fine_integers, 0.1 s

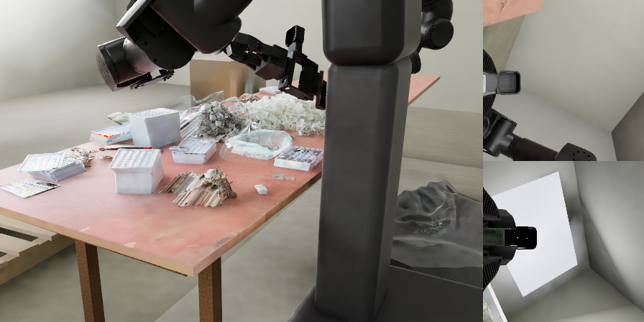R 307 -1 313, 58 69 44, 81 -40 -43, 34. L 325 19 329, -35 -91 21, -81 40 43, 17. Camera -284 979 391, 47 -82 -31, -87 -50 0
30714,-118,31271,-12357,-2304,-15649,3380,32462,1944,32860,10300,-9368,6276,1720

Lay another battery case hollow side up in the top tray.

30744,11,31329,-12357,-2326,-15630,1150,32461,1944,32852,10283,-9374,6277,1188
